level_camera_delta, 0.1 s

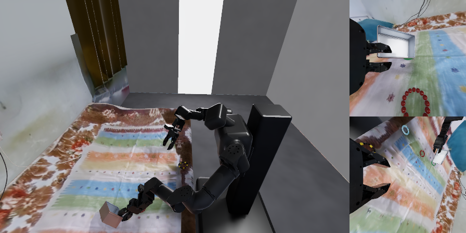R -74 986 1049, -47 81 -36, -60 1 80, 30. L -341 1092 530, -74 66 -17, 67 74 -1, 2. Camera 1173, 0 54 84, 100 0 0

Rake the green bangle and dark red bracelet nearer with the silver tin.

R500500500500500500499 L532507494500500499498
